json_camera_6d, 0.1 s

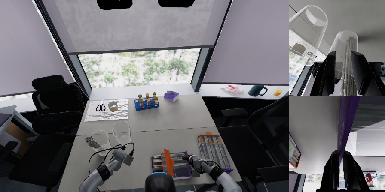R 294 418 889, -2 28 96, -100 6 -4, 5. L -167 350 824, -26 30 92, -49 78 -39, 20. Camera 1020, -3 -69 -72
{"right": {"position": [0.294, 0.418, 0.889], "rotation": [0.066, 0.958, -0.280, -0.998, 0.058, -0.036], "gripper": 0.005}, "left": {"position": [-0.167, 0.350, 0.824], "rotation": [0.832, 0.553, 0.052, -0.492, 0.778, -0.391], "gripper": 0.020}}

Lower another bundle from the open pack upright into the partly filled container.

{"right": {"position": [0.298, 0.418, 0.889], "rotation": [0.065, 0.955, -0.288, -0.998, 0.064, -0.014], "gripper": 0.000}, "left": {"position": [-0.137, 0.362, 0.829], "rotation": [0.896, 0.445, -0.003, -0.405, 0.813, -0.418], "gripper": 0.021}}
